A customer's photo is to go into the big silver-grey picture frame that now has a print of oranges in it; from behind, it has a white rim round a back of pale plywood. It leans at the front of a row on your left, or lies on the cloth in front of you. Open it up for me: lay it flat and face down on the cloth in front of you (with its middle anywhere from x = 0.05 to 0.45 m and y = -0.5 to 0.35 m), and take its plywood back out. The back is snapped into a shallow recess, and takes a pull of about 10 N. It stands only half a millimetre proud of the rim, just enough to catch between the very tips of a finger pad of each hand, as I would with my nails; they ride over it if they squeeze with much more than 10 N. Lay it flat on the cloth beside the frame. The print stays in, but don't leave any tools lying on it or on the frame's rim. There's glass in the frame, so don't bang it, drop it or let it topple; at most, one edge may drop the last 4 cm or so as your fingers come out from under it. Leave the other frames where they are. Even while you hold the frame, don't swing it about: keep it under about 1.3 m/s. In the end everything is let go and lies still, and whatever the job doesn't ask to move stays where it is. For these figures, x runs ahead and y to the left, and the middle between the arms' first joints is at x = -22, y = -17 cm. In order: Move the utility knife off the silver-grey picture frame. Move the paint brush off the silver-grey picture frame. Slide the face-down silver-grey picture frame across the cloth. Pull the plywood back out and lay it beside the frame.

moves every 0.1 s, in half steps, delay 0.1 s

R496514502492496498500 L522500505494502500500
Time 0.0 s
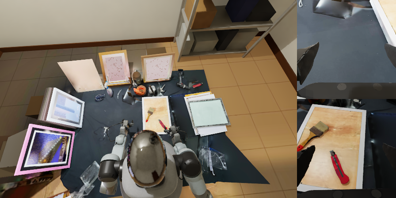C567 R546813320486557581598495521093e581737175 L440837339510561579599498489093e426763195

R494530506486492493500 L542502510488506501500
R487542513480486491500 L571494523484510501500e488514539
R485556513475482489500 L583496528480512501500e483518555
R485560517471480487500 L599494531478514501500
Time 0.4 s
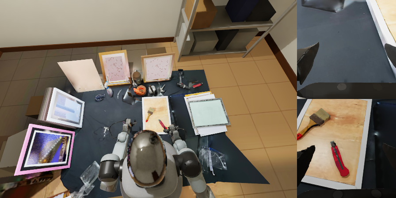C567 R544821321484568572596492529093e585742182 L449839341513569571599497485093e426765201

R483566517469480486500e547554602 L603496531474514501500
R481566519469480486500e661500694 L607494533474514501500e467518611
R485568519467478484500 L602494535476514503500e378488674
R498582510463472476500e666432796 L595504529474516507500
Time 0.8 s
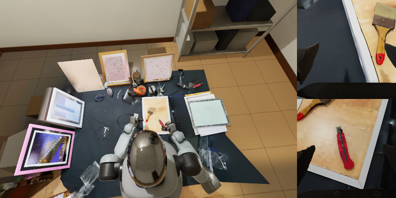C567 R537834324479583551590496543093e603746214 L473838349520582554597492477093e420767226

R512590511461472472500e598428791 L599512523470518507500e411444732
R521580515465476474500e540434746 L591510524472518509500e462440712
R519570519469478476500e500442708 L575508526476516509500e499442680
R517550525481484483500 L551506522484510507500
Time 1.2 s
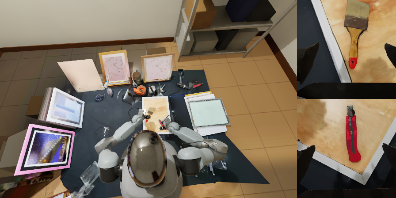C567 R536850324485596525581498558093e618737257 L493840354523591534594488468093e408759261

R509536518486488489500 L535508516488506505500
R502522502492494496500e485482555 L516508505494504502500e510480545
R502506506 L500504506e499488520
L494506500
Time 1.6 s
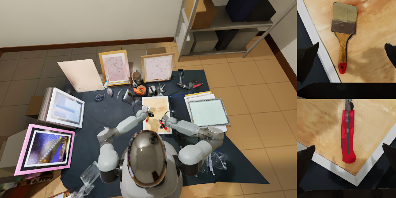C567 R536855326488597519578497562093e615732273 L498840356522593529593488466093e411755274

hold
hold
hold
hold
R500518502500500500465 L500524500498500500465
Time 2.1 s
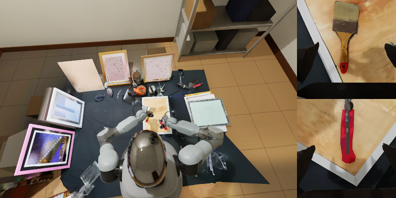C567 R537855326488597519578497562093e615732274 L498841356522593529593488466093e411754275

R500536502500500500465 L500548500498502500465
R502552500498500498474 L494572498500504502472
R504562496498500498491e475508531 L492584500500504504489e517488529
R502562496e474504537 L490584498e520486535
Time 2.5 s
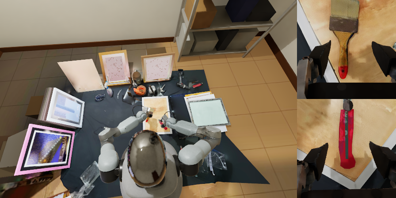C567 R536862327488597519578497562059e612734276 L499851356524593528592487464060e413755276

R508558500 L488578503500504504500
R506546502 L488562499
R504538500 L488546499
R502532496e483502519 L492532500
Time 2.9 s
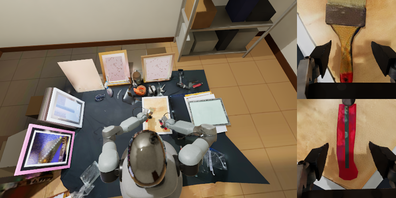C567 R537873327489597519578497562058e607736281 L498865356523593528592488462059e418754281

R500528494e485498523 L496528496e511494515
R502514500500498500460 L496516498500500500460e505492514
R502504500500500500460 L496504502500500502460
R500500500500500500460 L498500502500500500460
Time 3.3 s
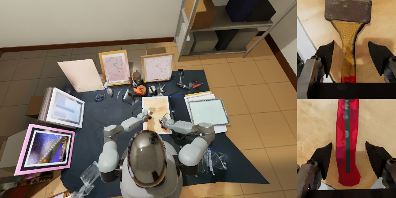C567 R537877327489598519578497563030e605737283 L498868356523593527592488462031e420753282

R500500500500500500471 L498500500500500500469
R500500500500500500471 L498500502500500500476
R500500500500500500471 L496500502500500500476
L496500502500500500476
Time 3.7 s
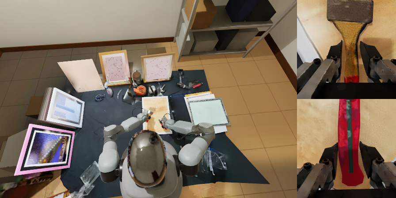C567 R537877327489598519578497562031e606736283 L498868356523593527592488462025e420753282

R500484500 L498484500
R500466500 L500468500
R498452502 L506450502
R496446504 L512442503
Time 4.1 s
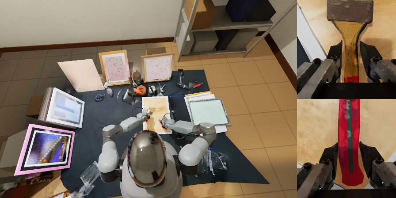C567 R537873326489598519578497562031e607734283 L496865355522594527592489462025e417752282

R496452502e515464517 L510450500e477474519
R498460504e511464521 L510460500e481472523
R500478502 L506478500
R500492498 L506492498
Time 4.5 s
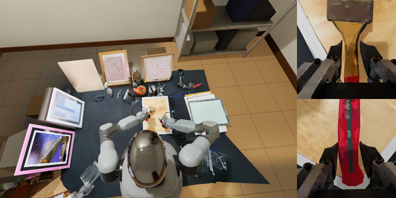C567 R537864327489597519578497562031e610729285 L497856356523593527592488462025e413748285

L504498496
L504498498
L504498498
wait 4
R512494493 L483492483
R525488483 L463482468
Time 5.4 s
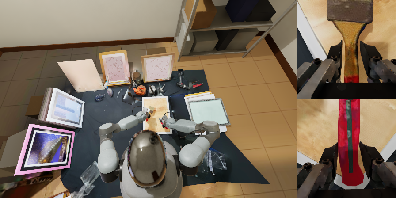C567 R537864326489598519578497562031e611728285 L497855355523593527592488462025e411747284

R539486470 L437486443
R544486462500504500490e533464484 L427488428500502500490
R557492449498510500490e537464474 L410496410500504500490e406460453
R567496443500512500490 L405498403500506500490e404454447
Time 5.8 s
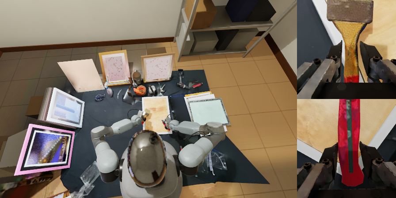C567 R547861319490598519580497560031e618722279 L481853342523593528592489462025e395742275

R577500436500516500490 L399500399498506500490
R582504426498516500490 L401498399498506498490
R582502428498516500490 L399500397
R582502428498516500490 L397500399500504500490
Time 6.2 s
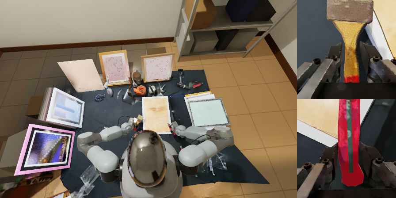C567 R564861307492597521587496550031e626715270 L458853323524593527590489459025e377731263

R582502428498518500490 L399500399500504500490
R582502428498518500490 L397500399498504500490
R582502428498518502490 L395500399498504498490e454440422
R582502426498516500490 L393502399498504500490e460440422
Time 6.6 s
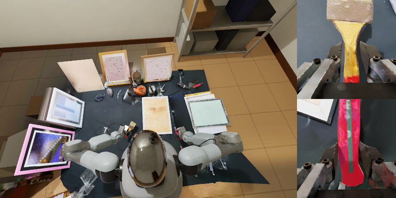C567 R580861294494597522592497538031e631708261 L437852304525593526589488456025e366719249

R586504428498516498490 L389502401498504500490
R586504428500516500490e516470457 L392500405
R590504428500518500490e514470459 L385504402500504502490
R591502430498518498490 L383506396
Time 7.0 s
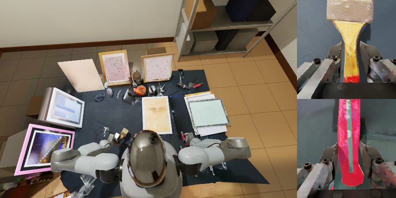C567 R595861282496597522596498528031e634702254 L419852287527593526588488454025e360708238

R581510440498516498490 L381504398498504502490
R577518442498514498490 L379506398498504504490
R556538451498510500490 L379508400498504504490
R542552466500506498490 L383508400
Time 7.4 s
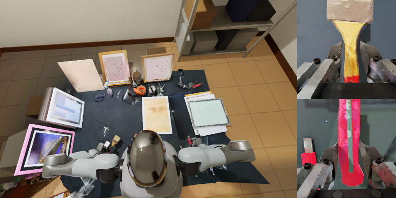C567 R610863271499597522598497517030e635700250 L397852268527593526587488452025e358700232

R517560485 L400532417498504504490
R506560492 L419556434
R504550496 L458572466
R502540496 L475576485e518574499
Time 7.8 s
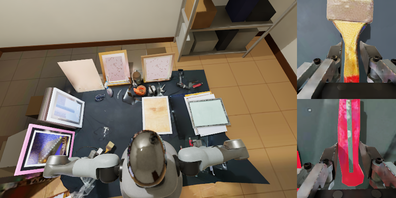C567 R613875269500597523599497515030e633709253 L380862253527593524586488450025e360706231

R502528496 L488560497e516558495
R500522496 L488542497
R500518496e496516492 L486528497
R500518496e496516492 L492524500
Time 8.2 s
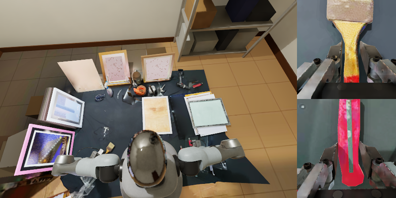C567 R614879269500597523599496516030e631713253 L380871253527593524586488450025e362715231

R500512498498500502525 L494512498500500500525
R498506500500500502525 L494504500500500500525
R500502502500500500522 L494500498500500500522
R498502500500500500509 L496500498500500500509
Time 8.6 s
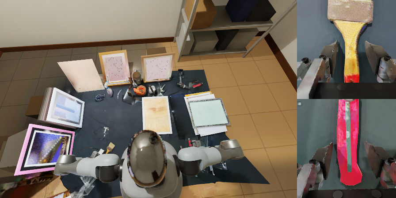C567 R614881268499598522599497516049e631715253 L379873253527593524586488450044e363718232

hold
hold
hold
hold
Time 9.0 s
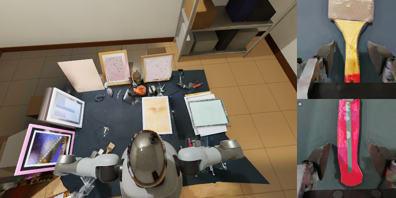C567 R613881268499598522599497516054e631714252 L379873252527593524586488450048e363717231

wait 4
R500476500 L500478500
R500452500 L500458500
R500424506 L502434504
R492408510 L512420505
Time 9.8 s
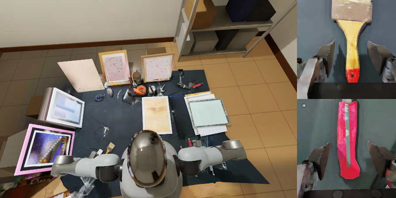C567 R614875268500598522599497516054e633709251 L378867252526593524586489450048e361712231

R472416545502502504538 L533414516498496498540
R452432576504504506538 L555416527498492496540
R433464613508506508528 L596438551498488492535
R428488623508506510510 L613458557496486492517
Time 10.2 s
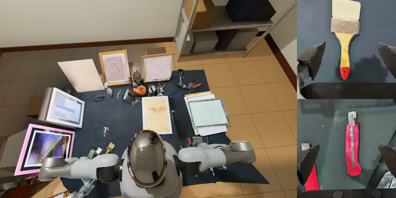C567 R609861277498597523599499514086e635698250 L383852255525594523588488454081e358697229

R424502633508504510500 L629468568496484490506
R430504633508504508500 L623472566496482490500
R434504633508506508500e485554519 L625474566496482490500
R434502631506506508500e481558519 L625474564496482492500
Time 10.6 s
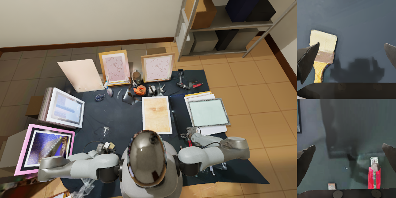C567 R594861302492596527599505510092e633705255 L405846268527594523592482466092e358696229

R434504627506506508500 L625472566496484492500
R434506627506506508500 L625472564496484490500
R436504631508506508500 L621472566496484492500e512556509
R438502633508506508500 L619472562496484492500e516566509
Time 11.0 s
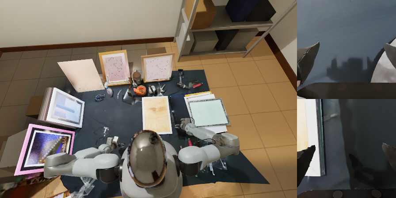C567 R578862330487594531599512506092e627719262 L430842283528593523595476481092e360706233

R438504631506504508500 L621472562496482490500
R436502633506504506500e448564546 L619474560494482492500
R438502629508506506500e442564543 L615474562496484494500
R438504623506508508500 L611472561496486492500
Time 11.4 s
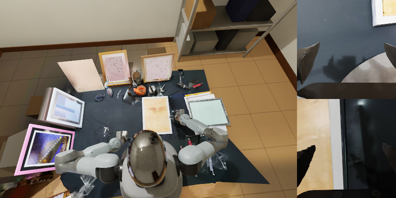C567 R563863356483592536598517503092e617730272 L452838295529593524596471495092e365720237

R451506604504506506500 L592478550496488494500
R459500598506506506500 L574480546498490496500
R470502573504504504500 L559486533498492496500e531550514
R477502557 L545490530500492498500e528540507
